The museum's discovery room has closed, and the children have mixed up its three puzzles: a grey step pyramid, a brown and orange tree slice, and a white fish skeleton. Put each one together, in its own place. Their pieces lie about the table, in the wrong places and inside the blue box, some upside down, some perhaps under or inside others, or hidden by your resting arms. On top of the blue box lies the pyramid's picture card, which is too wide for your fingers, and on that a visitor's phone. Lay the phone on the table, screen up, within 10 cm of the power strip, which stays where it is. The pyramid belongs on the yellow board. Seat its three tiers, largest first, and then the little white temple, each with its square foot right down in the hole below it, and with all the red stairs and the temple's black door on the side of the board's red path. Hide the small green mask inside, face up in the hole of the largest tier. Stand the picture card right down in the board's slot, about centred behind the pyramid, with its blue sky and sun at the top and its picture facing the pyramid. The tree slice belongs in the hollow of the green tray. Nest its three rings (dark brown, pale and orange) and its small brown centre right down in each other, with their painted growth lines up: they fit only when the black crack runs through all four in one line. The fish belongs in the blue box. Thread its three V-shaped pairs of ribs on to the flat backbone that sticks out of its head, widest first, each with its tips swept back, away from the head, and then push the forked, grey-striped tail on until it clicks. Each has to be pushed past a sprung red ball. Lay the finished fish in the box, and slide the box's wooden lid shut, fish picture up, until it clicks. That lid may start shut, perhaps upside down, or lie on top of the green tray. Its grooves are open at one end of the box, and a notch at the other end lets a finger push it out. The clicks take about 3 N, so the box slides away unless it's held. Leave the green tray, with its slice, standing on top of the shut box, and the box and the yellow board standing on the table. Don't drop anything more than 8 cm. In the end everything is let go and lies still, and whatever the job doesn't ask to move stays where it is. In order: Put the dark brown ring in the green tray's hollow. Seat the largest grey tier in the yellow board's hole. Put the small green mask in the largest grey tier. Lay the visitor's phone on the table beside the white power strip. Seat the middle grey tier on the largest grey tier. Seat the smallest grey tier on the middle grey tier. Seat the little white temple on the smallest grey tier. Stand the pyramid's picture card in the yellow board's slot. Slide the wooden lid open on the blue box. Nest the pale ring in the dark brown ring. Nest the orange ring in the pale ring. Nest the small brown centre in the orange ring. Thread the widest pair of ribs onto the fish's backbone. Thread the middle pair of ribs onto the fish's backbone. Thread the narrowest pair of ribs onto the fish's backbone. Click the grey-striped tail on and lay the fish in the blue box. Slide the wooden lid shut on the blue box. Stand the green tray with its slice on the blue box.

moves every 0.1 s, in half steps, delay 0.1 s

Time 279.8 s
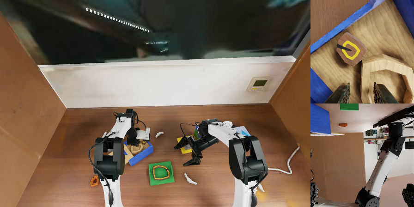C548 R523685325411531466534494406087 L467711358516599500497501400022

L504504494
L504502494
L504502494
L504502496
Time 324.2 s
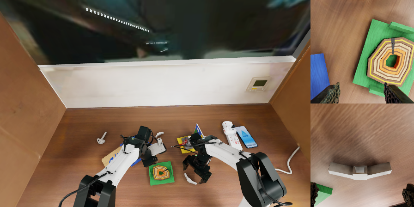C548 R542715311477594475571499430087 L491699331535592517539502408043

L457484566506478492500
L455476574510476492500
L470480553508482494500
L469482557508482494500
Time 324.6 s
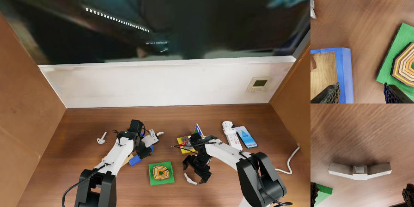C548 R542715311477594475571499430087 L484697341536591523550502413043

L463484564508478492500
L453484572508474492500
L455494572508474492500
L463502566506476492500
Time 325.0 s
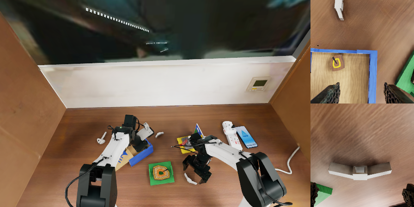C548 R542715311477594475571499430087 L479695350536589528557503418043

L466508556504478492500
L472506547504480494500
L479500533504486496500
L491504516502492498500
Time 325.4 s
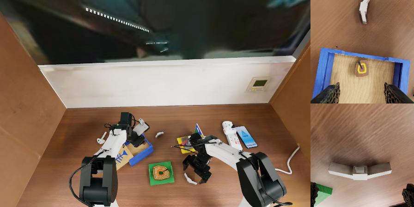C548 R542715311477594475571499430087 L474697359536587534566502425043

L496510506
L498514502
L500520494498498500500
L501528486494500500500
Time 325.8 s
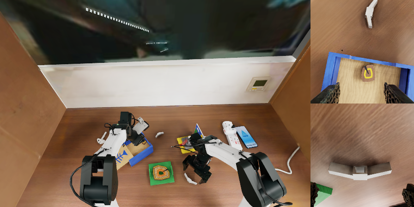C548 R542715311477594475571499430087 L474697362536586537568503426043

L501534482492500500500
L503538480492500500500
L501536480492500500500
L499528482494500500500
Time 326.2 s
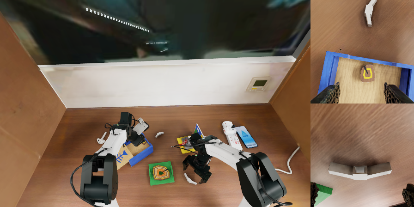C548 R542715311477594475571499430087 L474699361536586536567502426043

L499524486
L499520486
L499520486
L499520486
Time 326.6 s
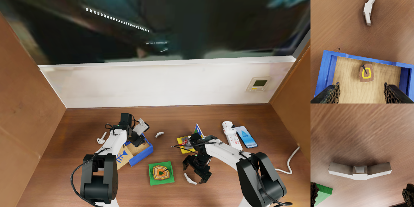C548 R542715311477594475571499430087 L474700361536586535567502426043

L500514490
L500508494
L500504498
hold
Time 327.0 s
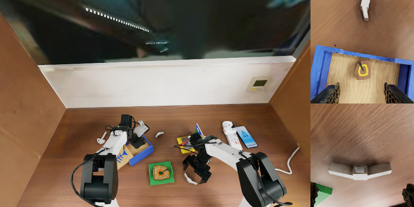C548 R542715311477594475571499430087 L474702359536587534567501426043

hold
hold
L500506502
L502512502
L504518500
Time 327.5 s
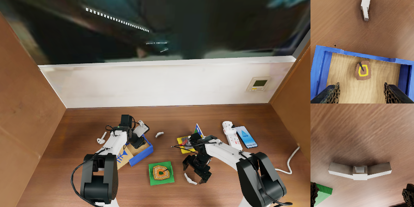C548 R542715311477594475571499430087 L474702360536587534567501426043

L504520500
L504518500
L504514500
L504510500
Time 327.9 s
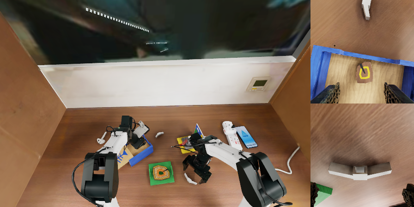C548 R542715311477594475571499430087 L474704360536587534568501426043

L504508498
L504506498
L504504498
L504504498
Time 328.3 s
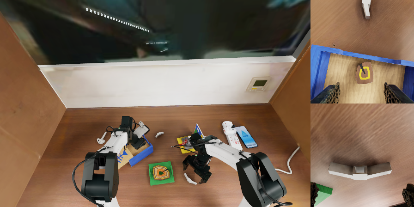C548 R542715311477594475571499430087 L474705360536587534568501426043

L504504500
L502504500
hold
hold
hold
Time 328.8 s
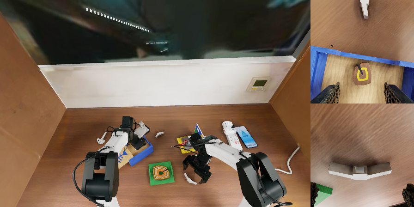C548 R542715311477594475571499430087 L474706360536587534567500426043

hold
L500506502
L502514502
L502518500
L502522498
L500516498
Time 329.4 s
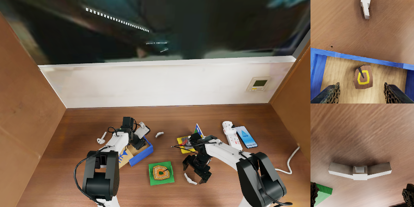C548 R542715311477594475571499430087 L475708360536587534567501426043

L500514500
L500512500
L500510500
L502508498
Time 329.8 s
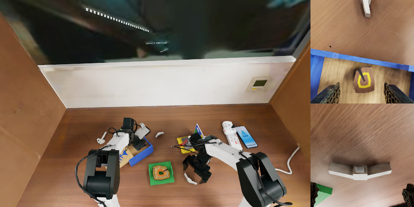C548 R542715311477594475571499430087 L475710361536587534567501426043

L502506498
L500504498
hold
hold
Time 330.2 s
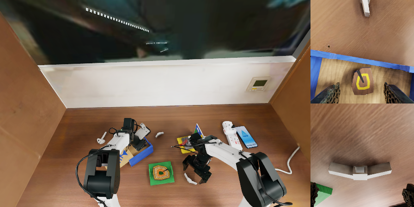C548 R542715311477594475571499430087 L475710360536587534567501426043

hold
L498502498500500500467
L498500500500500500467
L500500500500500500485
L500498502500500500490
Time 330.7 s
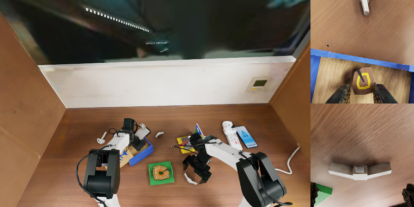C548 R542715311477594475571499430087 L475711360536587534567501426020

L500498500500500500490
L500498502500500500490
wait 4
L500472510508500500490
L501444520514500499490
L501432516512500499490
L501418516514500499490
L503406516518504499490
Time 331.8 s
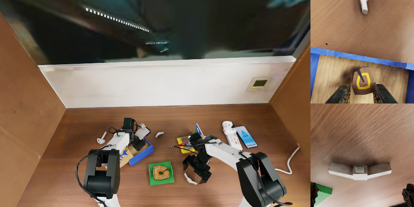C548 R542715311477594475571499430087 L475710359536588532567499426020

L505402516520508499490
L516390497520522499490
L525378479518538499490
L536402460518544497490
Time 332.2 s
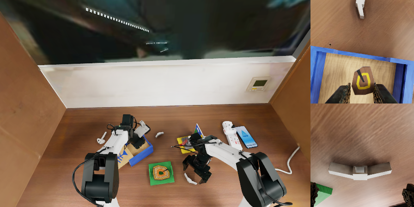C548 R542715311477594475571499430087 L475701357536589529565499424020

L546432452520544495490
L549464436512542495490
L537482442506532496490
L537492438506534496490
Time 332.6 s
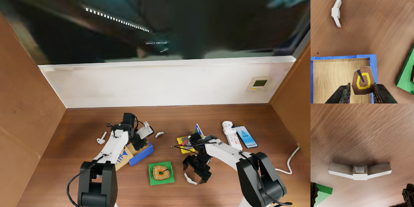C548 R542715311477594475571499430087 L480694350541588524549501413021

L543496432508538496490
L543494432508538496490
L549496432510540494490
L551502432512544493490
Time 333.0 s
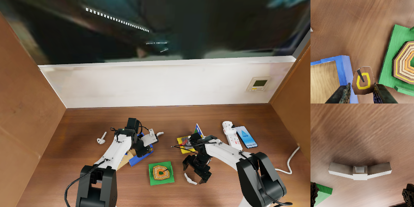C548 R542715311477594475571499430087 L486697340544588517534501406021

L544500444512538493490
L544504446512538493490
L543512442512538493490
L541512440510536492490
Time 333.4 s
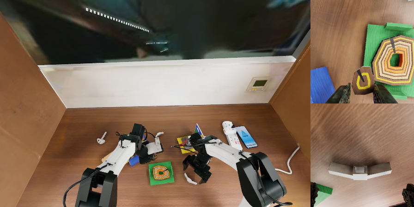C548 R542715311477594475571499430087 L492701331547588509516502401021

L534518448506534494490
L528520459504530494490
L524524465504528494490
L521526467502524494490
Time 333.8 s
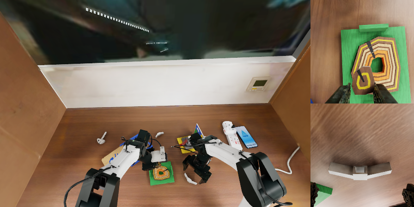C548 R542715311477594475571499430087 L497705323548588503501503400021

L519526471498520494490
L517522473498518494490
L515512479498514494490
L509510484500508494490
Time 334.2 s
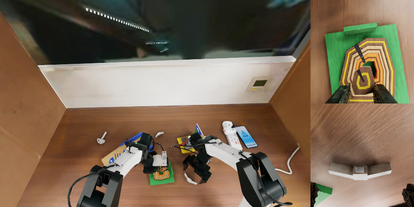C548 R542715311477594475571499430087 L499710320548588498493502400021

L508512490500504496490
L506516490498502496490
L504518490496500498490
L504518490
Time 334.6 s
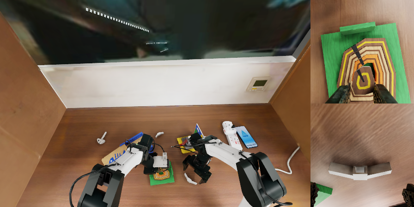C548 R542715311477594475571499430087 L499712320548588498492502400021

L504510490
L504506490
L504502492
L504502492
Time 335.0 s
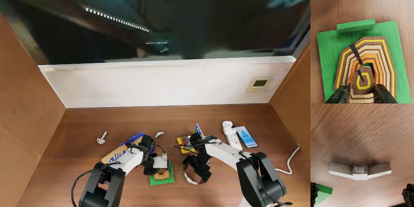C548 R542715311477594475571499430087 L499713320548588497492501400021

L504502492
L504500492
L504500492
L504498496
L504496498
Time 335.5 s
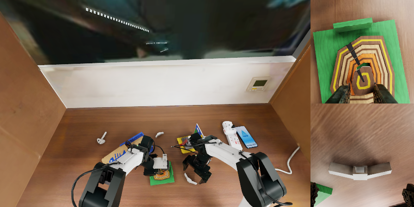C548 R542715311477594475571499430087 L499714319548588497492501400021

L504496500
L502496500
L502496500
hold
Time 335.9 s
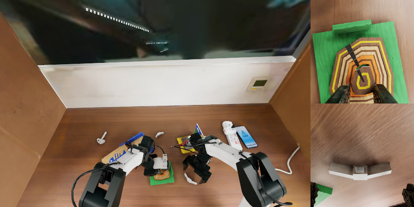C548 R542715311477594475571499430087 L499714319548587496492500400021

hold
L500504500
L500510502500502500490
L500512500
L500514500
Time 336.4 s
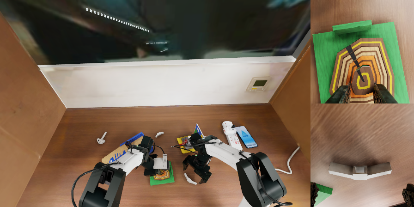C548 R542715311477594475571499430087 L499714319549587497492501400021

L498516498498504502490
L498516498
L498512498
L498510498
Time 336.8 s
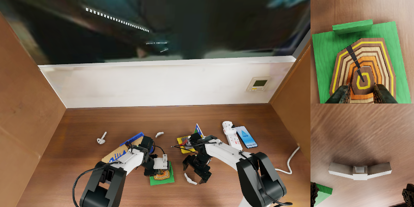C548 R542715311477594475571499430087 L500715319549587497492501400021

L498508500
L498508500
L500506500
hold
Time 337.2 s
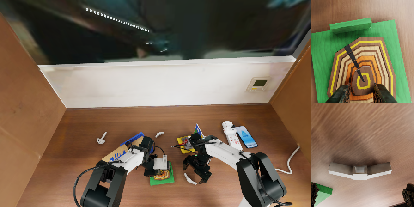C548 R542715311477594475571499430087 L499716319549587496491500400021

hold
hold
hold
L500500502
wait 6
L500498504
L500500502
L498504502
L498506500498500500490
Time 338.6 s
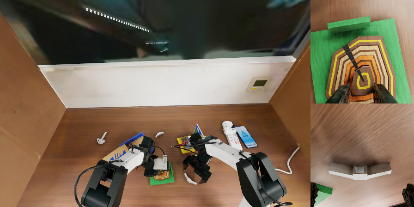C548 R542715311477594475571499430087 L499717319548587495490500401021

L498508498
L498506498
hold
hold
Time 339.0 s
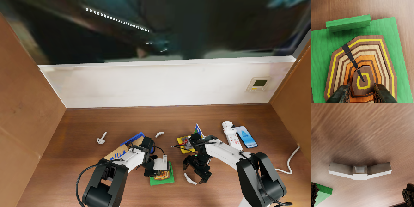C548 R542715311477594475571499430087 L499718318548587494490499401021

hold
L500502500
L500504500500498500490
hold
L500504496
L498504494
L498504494
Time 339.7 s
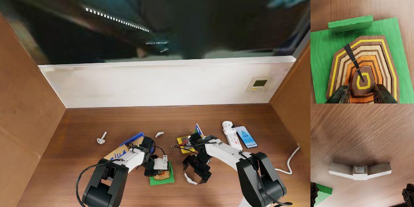C548 R542715311477594475571499430087 L500718319548587495490500401021

L498504494
L498504494
L498502496
hold
hold
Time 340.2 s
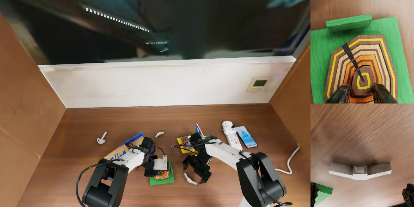C548 R542715311477594475571499430087 L499718319548587495490500401021

hold
L500500498500500500514
L500500498500500500514
L500500498500500500510
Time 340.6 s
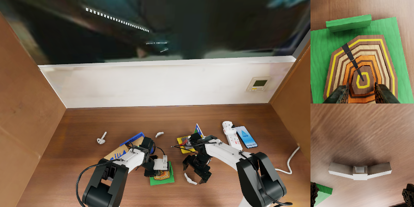C548 R542715311477594475571499430087 L500718318549587494490499400028

hold
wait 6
L498496498
L496492496
L496488496
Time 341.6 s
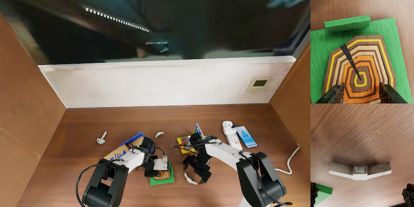C548 R542715311477594475571499430087 L500718318549587494490499400033

L498482496500498500500
L500482504
L504482510504498496500
L504484510504498496500
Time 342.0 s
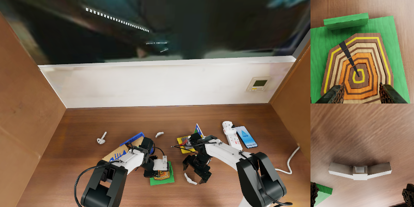C548 R542715311477594475571499430087 L499717318548588495491499400034

L504484508
L504486508
L504486508
L504486506
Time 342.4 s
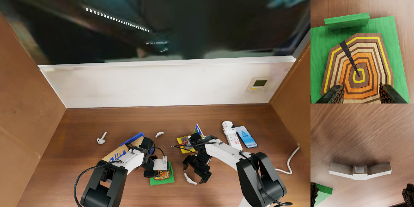C548 R542715311477594475571499430087 L499717318548588495492499400034

L504486506
L504488506
L504492506
L504494506
